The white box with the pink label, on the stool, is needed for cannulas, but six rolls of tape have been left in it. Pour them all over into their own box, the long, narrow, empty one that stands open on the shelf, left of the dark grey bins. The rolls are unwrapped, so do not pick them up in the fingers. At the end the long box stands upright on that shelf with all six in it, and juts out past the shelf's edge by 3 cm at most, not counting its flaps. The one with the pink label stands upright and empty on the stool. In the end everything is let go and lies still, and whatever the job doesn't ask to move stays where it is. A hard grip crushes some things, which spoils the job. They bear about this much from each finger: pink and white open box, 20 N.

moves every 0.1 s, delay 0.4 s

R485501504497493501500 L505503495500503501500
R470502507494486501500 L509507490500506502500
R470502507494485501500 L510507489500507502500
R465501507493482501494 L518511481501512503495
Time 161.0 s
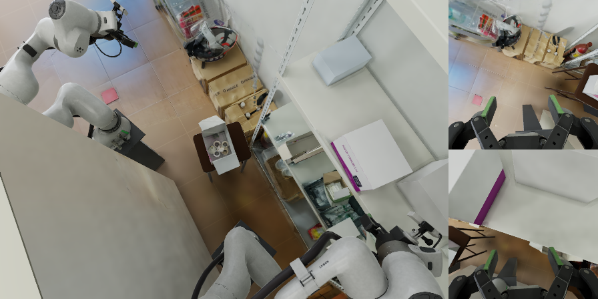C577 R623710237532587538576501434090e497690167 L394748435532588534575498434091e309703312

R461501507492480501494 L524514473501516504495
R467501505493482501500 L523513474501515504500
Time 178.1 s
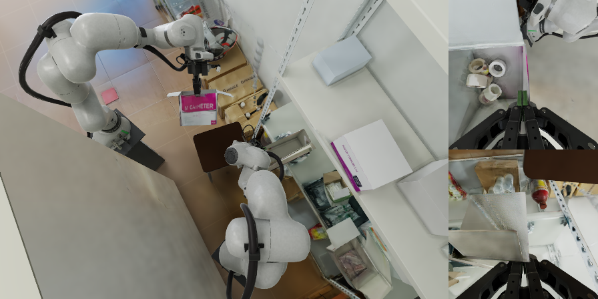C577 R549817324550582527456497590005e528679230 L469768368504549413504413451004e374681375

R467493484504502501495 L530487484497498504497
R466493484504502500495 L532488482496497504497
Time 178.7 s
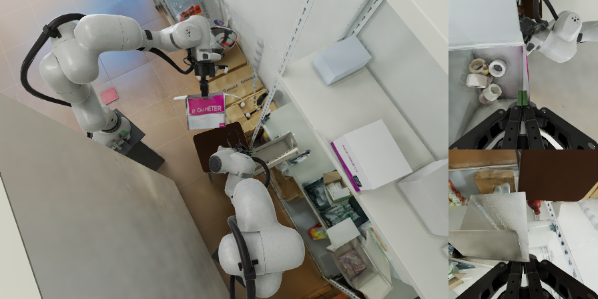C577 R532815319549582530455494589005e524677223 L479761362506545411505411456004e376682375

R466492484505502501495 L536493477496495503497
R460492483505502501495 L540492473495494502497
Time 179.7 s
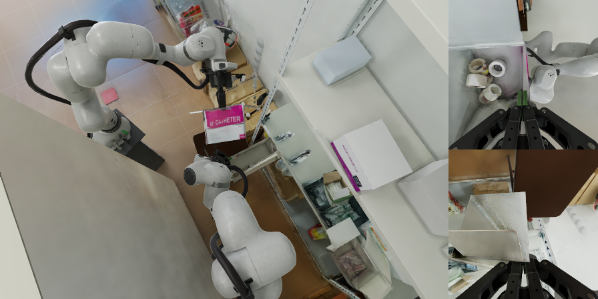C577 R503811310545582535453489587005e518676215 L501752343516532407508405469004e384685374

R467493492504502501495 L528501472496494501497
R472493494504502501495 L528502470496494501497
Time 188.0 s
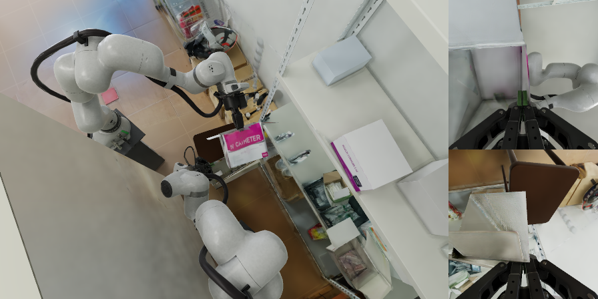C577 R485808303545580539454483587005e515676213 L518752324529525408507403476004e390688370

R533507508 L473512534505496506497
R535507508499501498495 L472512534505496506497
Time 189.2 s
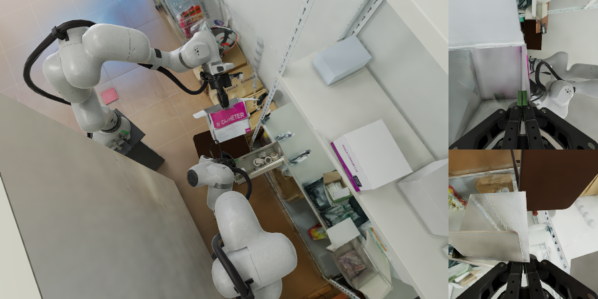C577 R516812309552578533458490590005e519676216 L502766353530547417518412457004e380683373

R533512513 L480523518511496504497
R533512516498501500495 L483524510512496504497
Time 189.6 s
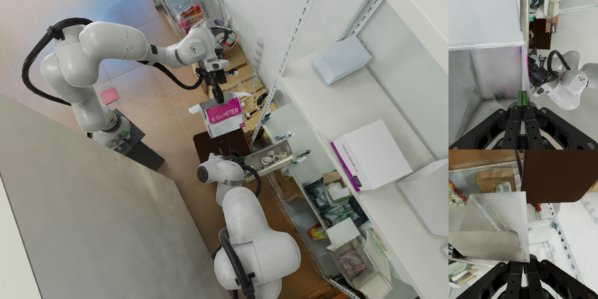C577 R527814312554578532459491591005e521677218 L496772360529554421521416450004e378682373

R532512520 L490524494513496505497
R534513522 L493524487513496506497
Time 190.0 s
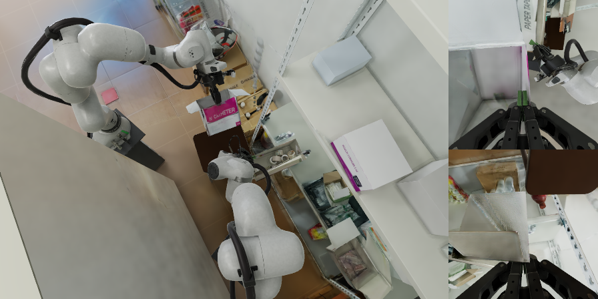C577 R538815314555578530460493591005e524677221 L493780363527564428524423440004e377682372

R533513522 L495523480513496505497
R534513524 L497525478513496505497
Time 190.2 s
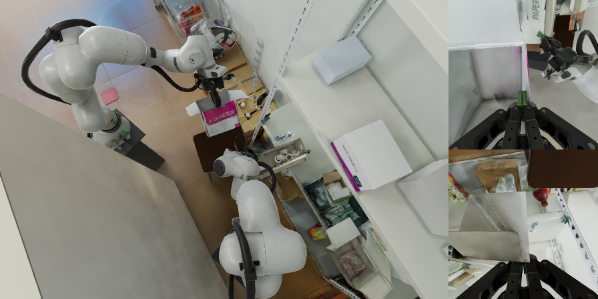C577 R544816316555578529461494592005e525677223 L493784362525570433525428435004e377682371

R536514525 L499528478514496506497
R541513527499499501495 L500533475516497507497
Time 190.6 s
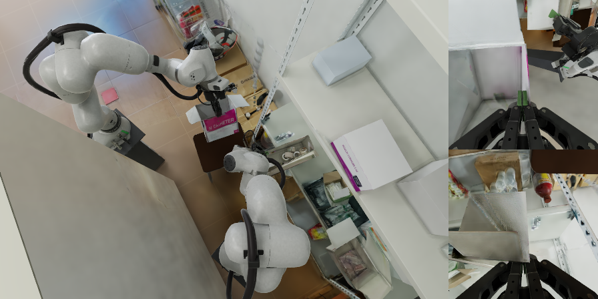C577 R556817320556578528461495592005e529679228 L493792353521580444527440425004e378682367

R536514526499499502495 L505532479513496505497
R540514529 L506536476515496506497
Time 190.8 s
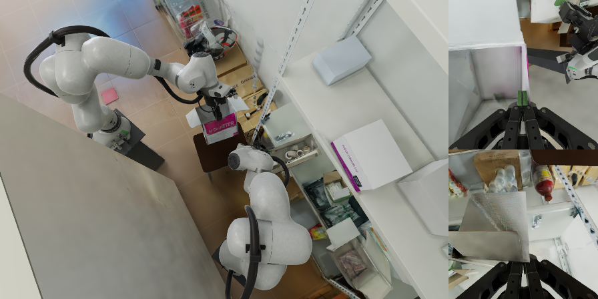C577 R559818322556578528461495592005e530679230 L493795351519584448528445421004e379682366

R534513525 L507528480512496504497
R534514525 L510530479512496504497
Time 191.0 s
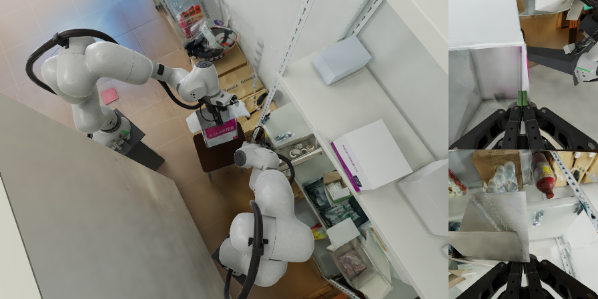C577 R565818324556579527462495592005e532680232 L493799346516587454529451418004e381683365

R533515525499499501495 L512532481513496504497
R535515525 L514535481514496504497
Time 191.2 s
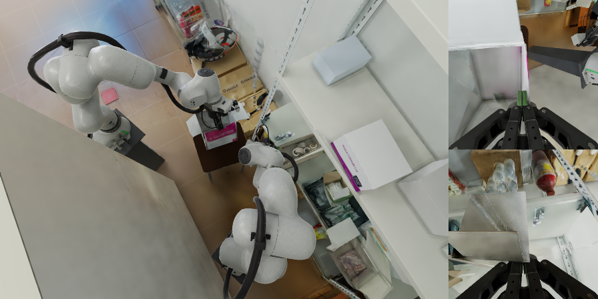C577 R570818327555579527462495592005e534681234 L493804343513591460530458414004e383684363

R535517525 L515539482514496504497
R534519524 L516542483514496504497
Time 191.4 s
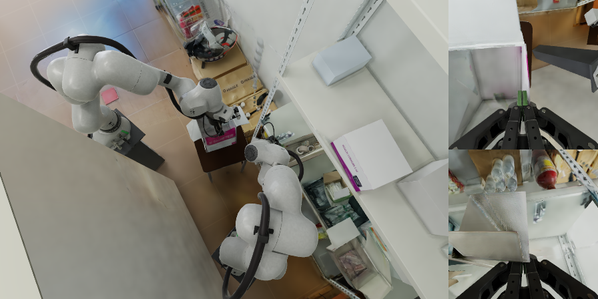C577 R576819329555579527462495592005e536682237 L493809339511594467531465412004e386685362

R527519521 L515540488513496503497
R521518518 L515537492511496502497
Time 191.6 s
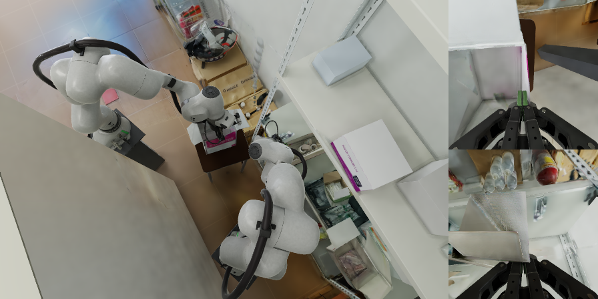C577 R580819331555580527462495592005e537684239 L493813335508596474531472409004e389687360

R512516514 L513529496508496501497
R507513511 L512522499506496501497
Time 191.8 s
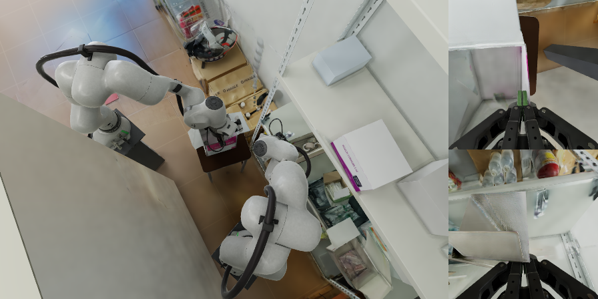C577 R585820334554580526462496592005e539685241 L494818332505598481532480407004e393690358

R504511509 L510512501504496500497
R503510508 L508506502503496499497
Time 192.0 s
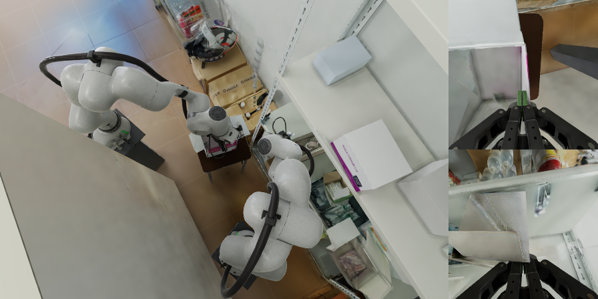C577 R589821336554580526462496592005e541687243 L495824330503599488532487406004e397693355

R503510507500499501533 L506502502502496499535
R503510507500499501533 L504501503501496500535
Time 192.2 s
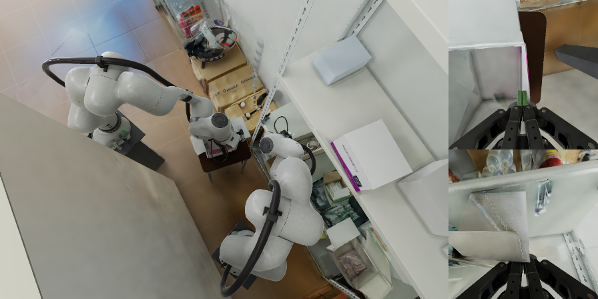C577 R590822337554580526462496592005e542688245 L496829328502600492532492406004e400696353

R503509506499499501531 L503501502501496500532
R502509503499499501521 L502502502501496500523
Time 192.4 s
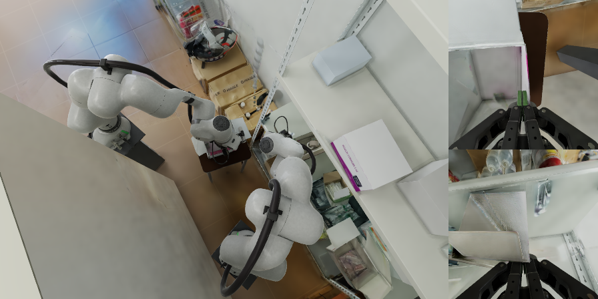C577 R591822337554580526462496592005e542688245 L497831328502600493532493406004e402697352

R500507501499500501511 L501502502500497500514
R499504500 L500502500
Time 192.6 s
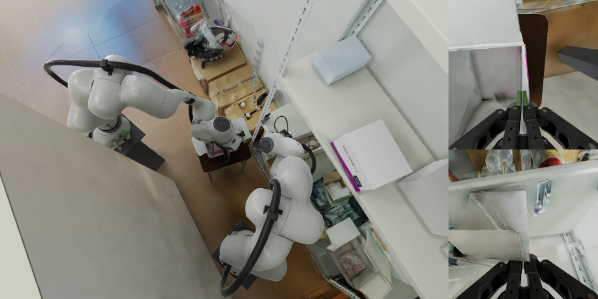C577 R591822338554580526461496592011e542688246 L498831328502600494533494406011e402698351

hold
hold
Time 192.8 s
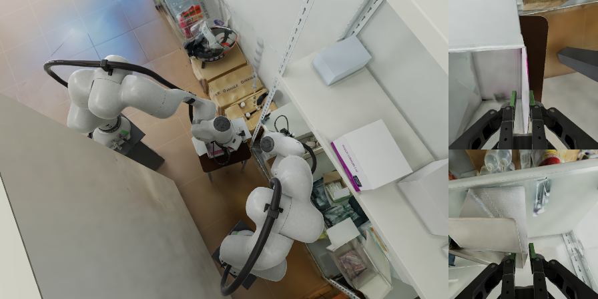C577 R591823339554580527461496592031e543689247 L498831328502600494534494406029e402698351

R499498499
R499498498
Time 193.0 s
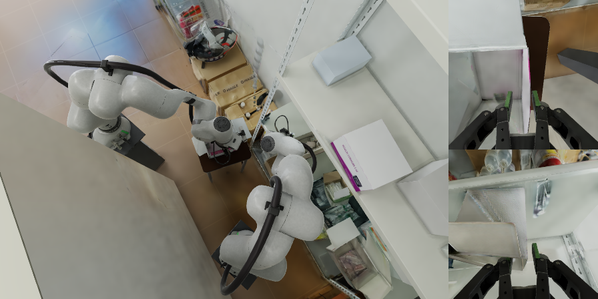C577 R592825339553580526461496592038e543690248 L498831329502600495535494407039e403698351

R499498498
R499498498
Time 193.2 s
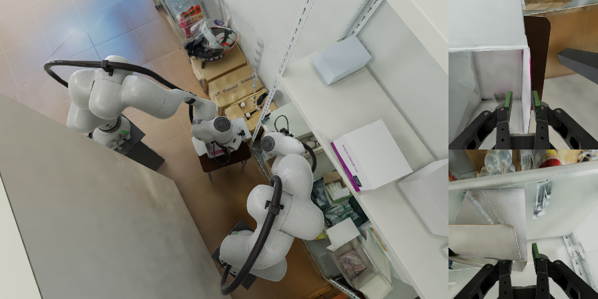C577 R592825339553580526461496592038e543690248 L498831329502600495536494407039e403698351

R499498498
R496477497 L500480500
R492456495 L500460500
R488437493 L496442503
R485426487 L489430506
R484423481 L477429515
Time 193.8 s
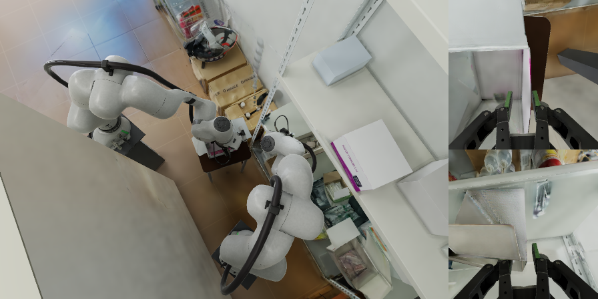C577 R592825339553581526461496592038e543690248 L498831329502600495536494407039e403698351

R485425476 L468433522
R489449476498501498500 L469455519
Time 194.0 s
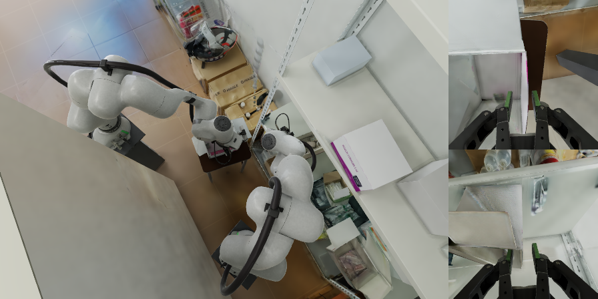C577 R591820341552581526461495592038e542688245 L500827328503600495536494407039e401697352

R492472478497501498500 L472475514
R496493480497502498500 L477491507500502502500
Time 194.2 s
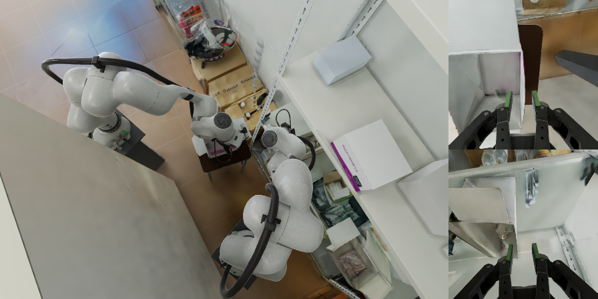C577 R589806342551581528460493591038e538683236 L500815329504600495536494407039e396692353

R498503484497502499500 L481499503500503502500
R498505487497502499500 L484501502500503502500
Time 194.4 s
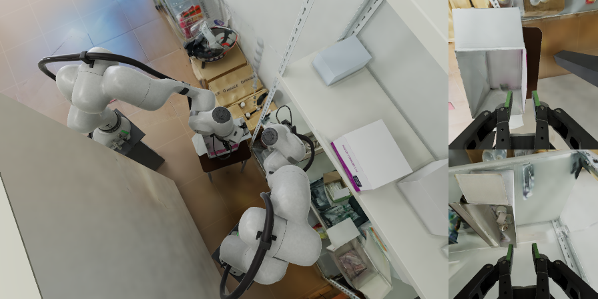C577 R588797341552581529460493591038e536680231 L499808331504600495537494407039e392689354

R499504490497502499500 L486499502500503502500
R499501492 L489497501
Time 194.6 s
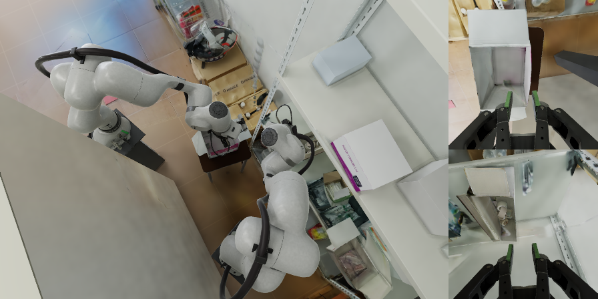C577 R587792340552580530459493591038e534679226 L497804333504600495538494408039e388687355

R499499495 L492495501
R500498497 L495496500
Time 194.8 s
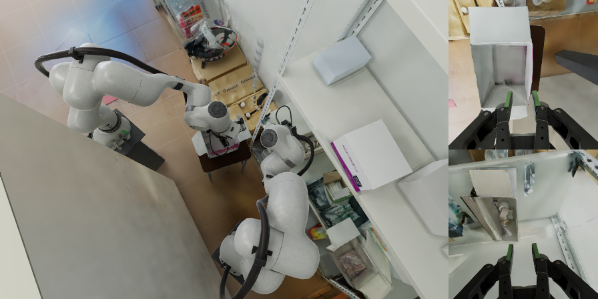C577 R586793338552580529459494591038e534678225 L495804334504600495537494407039e388686355

R500498498 L497498500
hold
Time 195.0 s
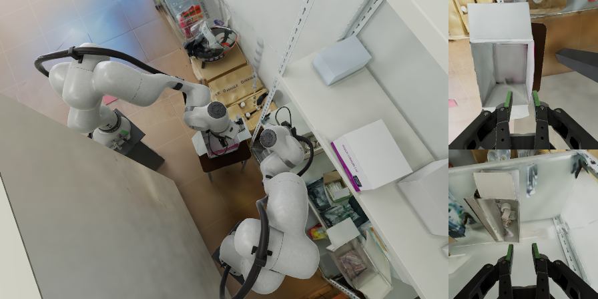C577 R586793337553580527460495592038e534678225 L494805334503600495536495407039e387686355

hold
L502501499
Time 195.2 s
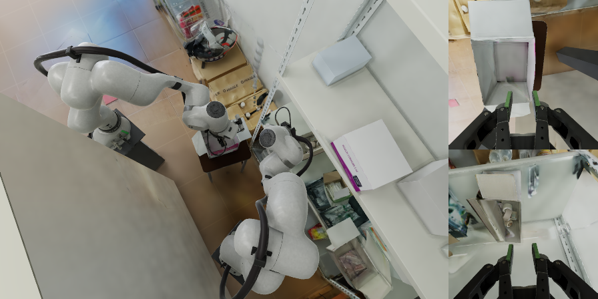C577 R586793337553580526461496592038e533678225 L493804334502600495535495407039e386685355

L502501498
L502501499
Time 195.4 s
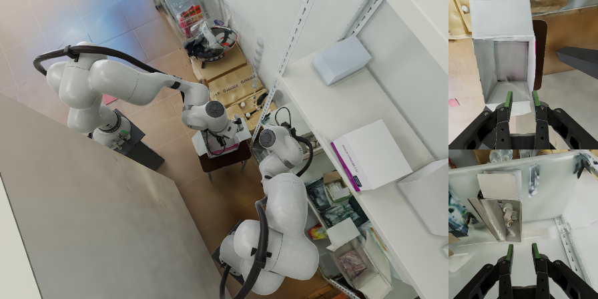C577 R586793336553580526461496592038e533678224 L492803334502600495535495406039e385685355

L502501499
L502501499
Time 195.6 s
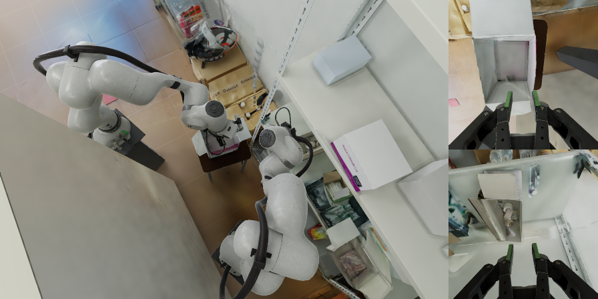C577 R586793336553580526461496592038e533678224 L492803334502600495535495406039e385685355

L502501500
L502501500
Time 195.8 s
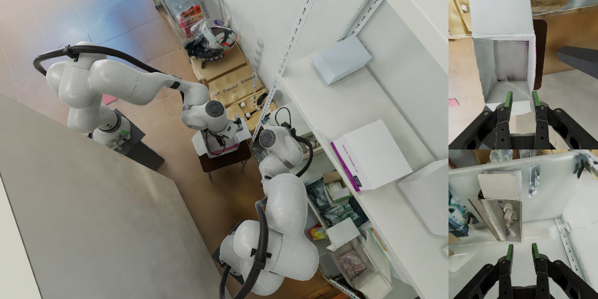C577 R586793336553580526461496592038e533678224 L492804334502600495535495407039e385685355

L502501500
L502501500
L502501499
L502501499
L502501499
L502501500
L503500500
L503500500
L502500500
hold
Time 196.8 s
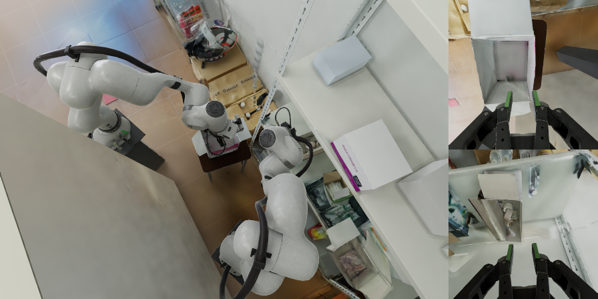C577 R586793336553580526461496592038e533678224 L492804334502600495535495407039e386685355

done
